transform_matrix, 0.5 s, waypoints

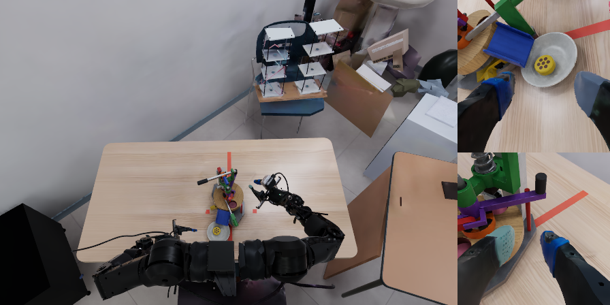R 352 -107 161, 60 73 -34, 77 -64 0, 25. L 150 132 117, 27 -87 -41, -87 -4 -49, 47. Camera -131 -18 1224, 52 1 -86, -2 -100 -2
right matrix: 0.216 0.771 0.599 0.352 0.261 -0.637 0.725 -0.107 0.941 0.000 -0.339 0.161; gripper: 0.025
left matrix: -0.405 -0.872 0.273 0.150 -0.490 -0.045 -0.871 0.132 0.772 -0.487 -0.409 0.117; gripper: 0.047

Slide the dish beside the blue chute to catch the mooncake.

right matrix: 0.212 0.765 0.607 0.352 0.254 -0.643 0.722 -0.107 0.944 0.001 -0.331 0.160
left matrix: -0.183 -0.914 0.362 0.156 -0.292 -0.301 -0.908 0.162 0.939 -0.272 -0.212 0.152; gripper: 0.069
